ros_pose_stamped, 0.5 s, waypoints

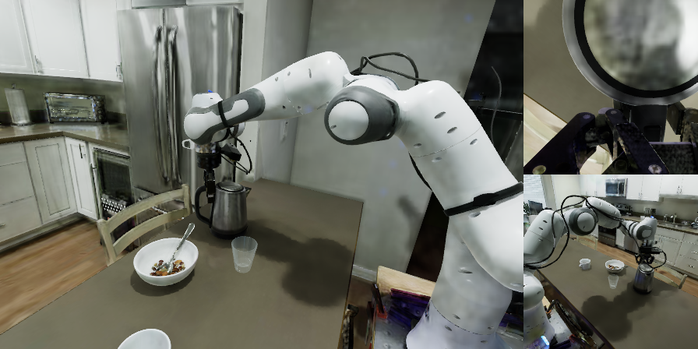R 715 -110 140, -5 -4 -100, -65 76 0, 44. Camera 228 555 530, 38 -86 -34, -90 -43 8
pose: {position: {x: 0.7153, y: -0.1098, z: 0.1398}, orientation: {x: 0.348, y: -0.937, z: 0.009, w: 0.028}}
gripper: {position: 0.0437}

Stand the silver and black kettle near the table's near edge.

pose: {position: {x: 0.7207, y: -0.1095, z: 0.1374}, orientation: {x: 0.353, y: -0.935, z: 0.009, w: 0.026}}
gripper: {position: 0.0436}
